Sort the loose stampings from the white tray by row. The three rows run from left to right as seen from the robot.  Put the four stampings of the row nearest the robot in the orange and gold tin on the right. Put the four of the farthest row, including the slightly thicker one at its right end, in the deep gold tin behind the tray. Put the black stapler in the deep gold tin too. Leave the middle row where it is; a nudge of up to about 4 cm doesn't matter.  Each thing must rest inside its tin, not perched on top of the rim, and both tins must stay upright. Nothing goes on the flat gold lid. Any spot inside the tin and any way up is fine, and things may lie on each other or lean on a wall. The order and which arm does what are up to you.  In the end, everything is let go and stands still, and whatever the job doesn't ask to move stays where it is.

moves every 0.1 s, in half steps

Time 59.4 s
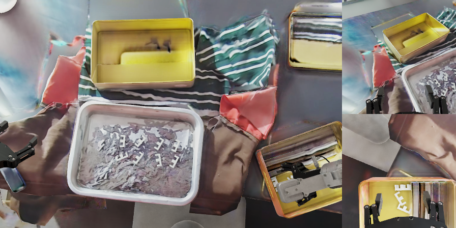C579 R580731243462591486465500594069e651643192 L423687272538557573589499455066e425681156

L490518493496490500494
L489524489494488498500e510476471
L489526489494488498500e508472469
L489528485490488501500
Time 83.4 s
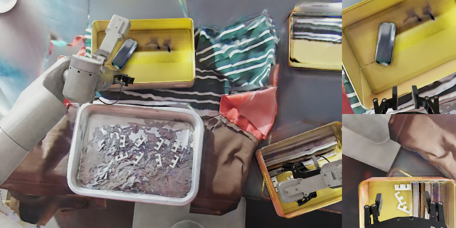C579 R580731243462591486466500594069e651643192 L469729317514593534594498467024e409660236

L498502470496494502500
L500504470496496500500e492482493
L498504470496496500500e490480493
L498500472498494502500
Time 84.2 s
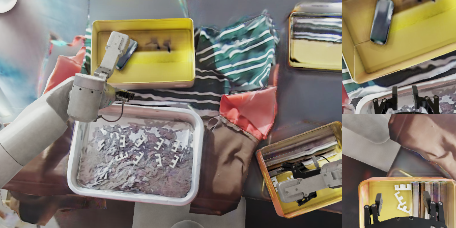C579 R580731243462591486466500594069e651643192 L470730306510595531596499474024e406657233

L502508472496494500500
L500510470496496500500
L500510470496496500500
L498510470496494502500
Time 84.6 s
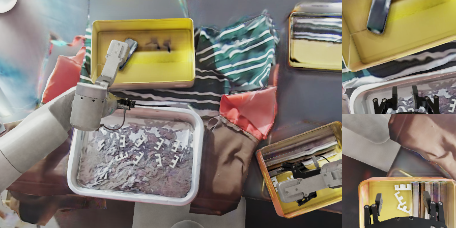C579 R580731243462591486466500594069e651643192 L470731300508595529597498477024e405657231

L498512470496494502500
L500512470
L500512470496496500500
L498514470496494500500
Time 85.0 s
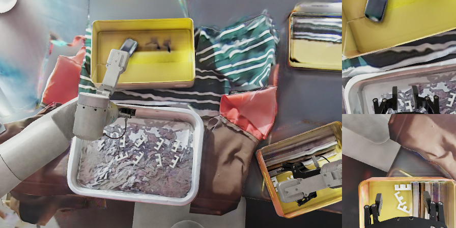C579 R580731243462591486466500594069e651643192 L470733295507596527598498480024e404657229

L500514470496494502500
L498514470496496502500
L502514472496496500500
L500514472496494500500
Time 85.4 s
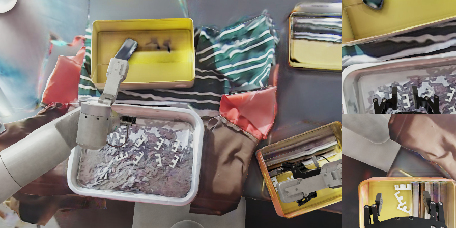C579 R580731243462591486466500594069e651643192 L470735289505597526599499484024e403657228

L500516470496496500500
L498516470496496502500
L498514472496494502500
L501510482
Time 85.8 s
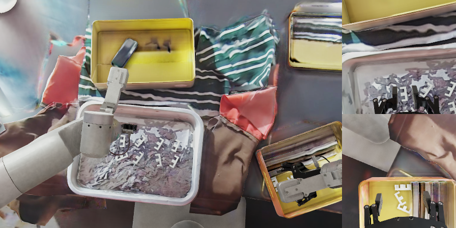C579 R580731243462591486466500594069e651643192 L470738284504597524599499487024e403657227

L499510484
L499512482498496500500
L499512480
L499510482496498500500
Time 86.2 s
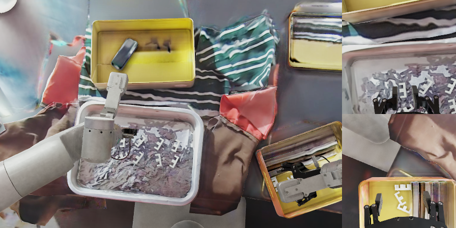C579 R580731243462591486466500594069e651643192 L470739281503597523599499489024e402657226

L499510484496498502500
L499510484498496502500
L503510484
L501508486
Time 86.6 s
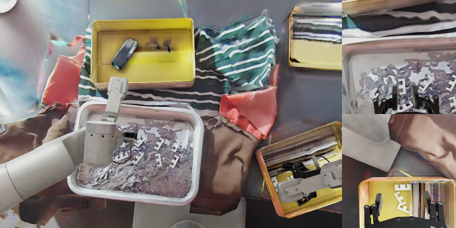C579 R580731243462591486466500594069e651643192 L470741279502598522600500491024e402657226

L499508488498498500500
L499508490e500492504
L499508490e500490506
L499504492498498500500
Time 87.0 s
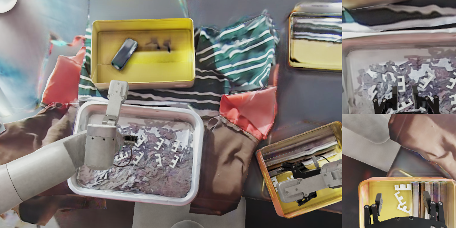C579 R580731243462591486466500594069e651643192 L470742277502598521600500492024e402656226

L500504494
L500504496
L500504494
L499506492498498500500
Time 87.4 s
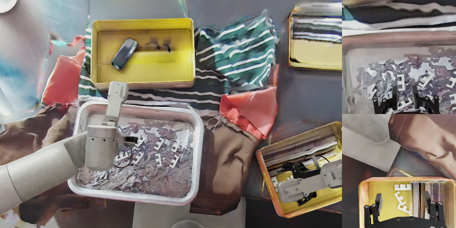C579 R580731243462591486466500594069e651643192 L470742276502598520600500492024e402656226

L499506492
L499506492
L499506492
L499506492
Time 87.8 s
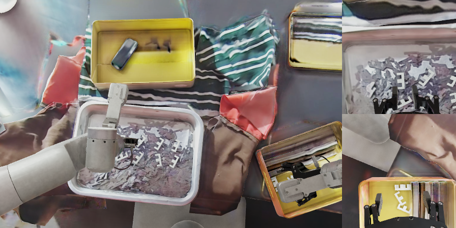C579 R580731243462591486466500594069e651643192 L470743275502598520600500493024e402657226

L499506492498498500500
L499506492
L499506492
L500504494
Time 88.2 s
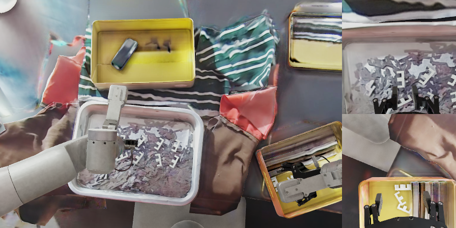C579 R580731243462591486466500594069e651643192 L470744274501598519600500494024e402657226

L500502496
Le500492506
Le500492506
hold
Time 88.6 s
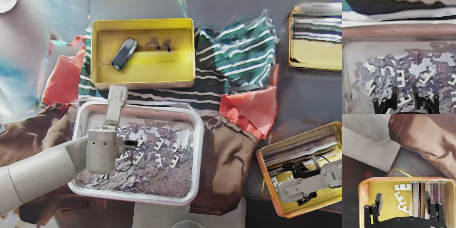C579 R580731243462591486466500594069e651643192 L470744273501598519600500494024e402656226

hold
hold
L497508508
L495516512
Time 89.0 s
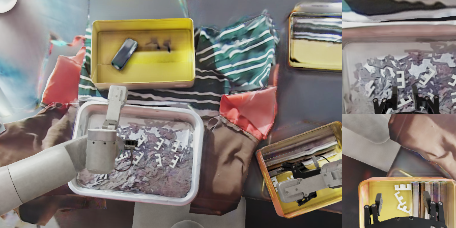C579 R580731243462591486466500594069e651643192 L470745274502598519600499494024e402656226

L493522514
L495524510
L496526506
L496524502
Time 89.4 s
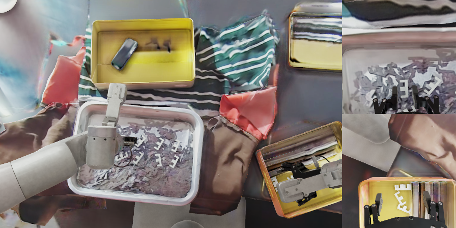C579 R580731243462591486466500594069e651643192 L469749276502598519600500494024e403657227

L498518500
L498514500
L500514500
L500514500
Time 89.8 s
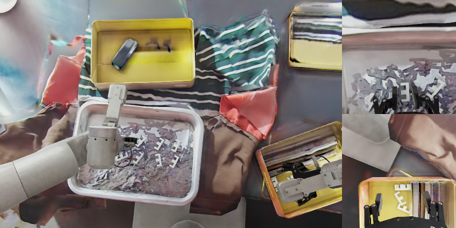C579 R580731243462591486466500594069e651643192 L469751276502598519600500494024e403658228

L500512500
L500510500500498502495
L500508500500498502495
L498508498500500500491
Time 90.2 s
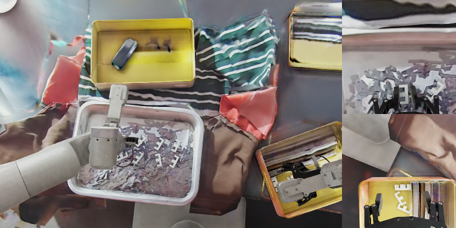C579 R580731243462591486466500594069e651643192 L470752277502598520600500494018e404659228

L496506498498500500493
L494498496
L494488498
L496478502
